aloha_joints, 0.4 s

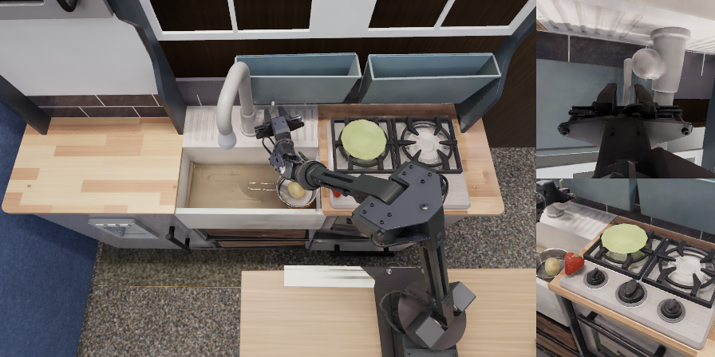R joints 43 32 18 -133 40 148, 393 262 69, 92 23 -31, -26 96 -7, 23. Camera 0 249 700, 36 4 -93, 1 -100 -3
[0.752, 0.552, 0.316, -2.322, 0.691, 2.576, 0.40]

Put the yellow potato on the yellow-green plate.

[0.757, 0.544, 0.322, -2.323, 0.683, 2.588, 0.42]
